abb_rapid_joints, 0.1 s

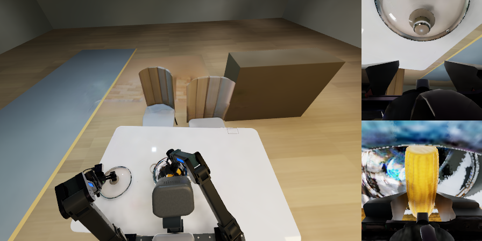R joints 31 150 105 -44 -20 -91, 362 39 74, -21 33 -92, -86 -51 1, 44. L joints 38 109 42 18 19 17, 355 454 173, 65 13 -75, -21 98 -1, 84. Camera -52 -47 1088, 69 -1 -72, -5 -100 -3
T_ROB_R: MoveAbsJ [31.1,150.3,104.7,-44.2,-20.4,-90.5], vmax, fine, tool0;
T_ROB_R: g_MoveTo 44.3;
T_ROB_L: MoveAbsJ [37.6,108.8,41.6,17.9,18.9,16.6], vmax, fine, tool0;
T_ROB_L: g_MoveTo 84.3;

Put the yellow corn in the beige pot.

T_ROB_R: MoveAbsJ [31.0,150.2,103.7,-43.2,-20.4,-90.3], vmax, fine, tool0;
T_ROB_R: g_MoveTo 65.9;
T_ROB_L: g_MoveTo 84.6;
